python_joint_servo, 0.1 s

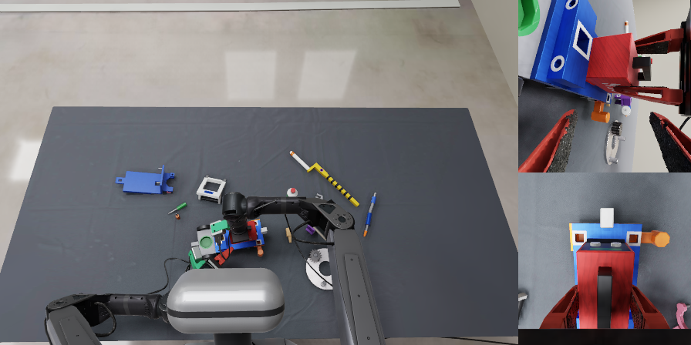R joints 25 175 -86 -17 -93 -10, 408 -3 87, 2 -4 -100, -99 -17 -1, 52. L joints 14 140 -42 116 58 -149, 328 42 97, 69 -62 -37, 17 -35 92, 62. Camera 65 -30 1208, 45 -3 -89, -3 -100 2
right.servo_j([0.444, 3.046, -1.501, -0.301, -1.627, -0.172])
right.gripper.move(0.052)
left.servo_j([0.242, 2.447, -0.730, 2.029, 1.012, -2.607])
left.gripper.move(0.062)

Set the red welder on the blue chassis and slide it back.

right.servo_j([0.446, 3.059, -1.507, -0.294, -1.609, -0.167])
right.gripper.move(0.011)
left.gripper.move(0.063)
